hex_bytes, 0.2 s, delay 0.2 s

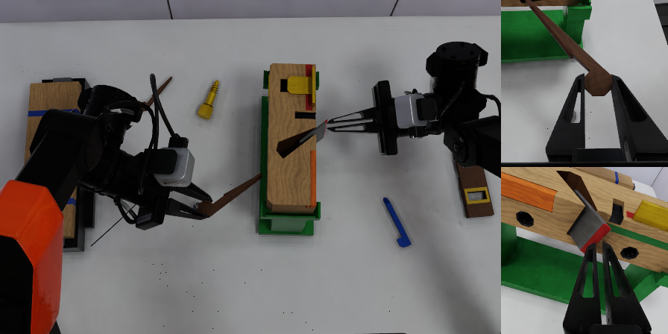R 123 777 311, -99 9 -10, -12 -28 95, 6. L -67 781 189, 78 59 -20, -15 -13 -98, 21. Camera 913, 0 95 30, 100 0 0

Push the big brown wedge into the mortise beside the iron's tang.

80E7E4841800800800F377FA7FF7FD7FE7FD7FDFFF
